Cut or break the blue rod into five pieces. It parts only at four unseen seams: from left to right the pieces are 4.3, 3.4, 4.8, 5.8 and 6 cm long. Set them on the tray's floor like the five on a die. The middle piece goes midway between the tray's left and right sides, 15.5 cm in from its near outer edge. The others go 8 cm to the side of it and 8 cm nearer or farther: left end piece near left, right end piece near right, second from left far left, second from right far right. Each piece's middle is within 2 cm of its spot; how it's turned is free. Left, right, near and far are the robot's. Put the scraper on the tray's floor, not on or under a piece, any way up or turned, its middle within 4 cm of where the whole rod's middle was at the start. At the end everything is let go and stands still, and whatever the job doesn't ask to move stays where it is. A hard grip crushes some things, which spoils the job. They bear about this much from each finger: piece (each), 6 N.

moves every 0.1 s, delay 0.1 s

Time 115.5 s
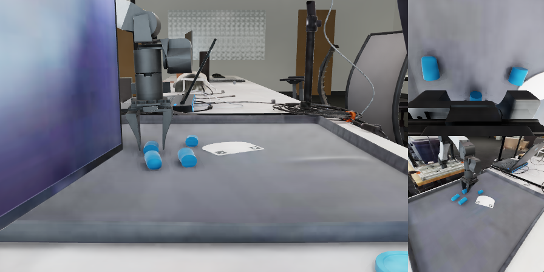C512 R477549443503600497599497510045

R498462500500501500507
R496452500500501500507
R494460498500508501505
R491471497501515501500
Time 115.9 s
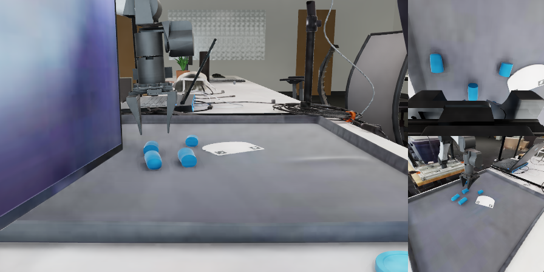C512 R479540443505600497599496510052

R489487494502522502500
R488499492503527503500
R490505491503530503500
R492506491503531502500
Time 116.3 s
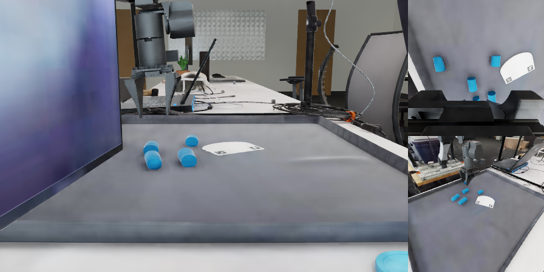C512 R478532442507600497599493492052

R494504492503531501500
R495502493503531500500
R496501493503532500500
R496502493503532500500
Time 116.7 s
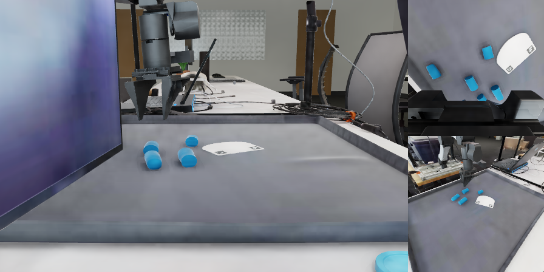C512 R477533439506600497593493464052

R495503493504532500500
R493503494504532500500
R493503494504532500500
R494502494503532499500
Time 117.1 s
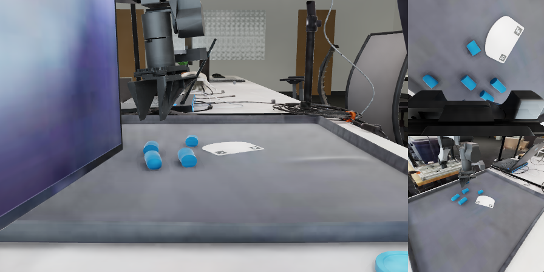C512 R476533436508600498579493439052

R495503495503531498500
R496503495503531498500
R498503494503532498500
R500502493503532497500
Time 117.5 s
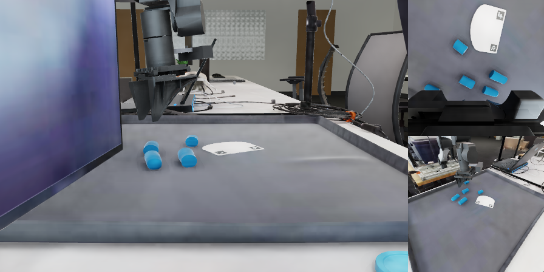C512 R474533434508600498558494419052

R502502493503532497500
R501503493503532498500
R501503493503532498500
R498503494504531498500
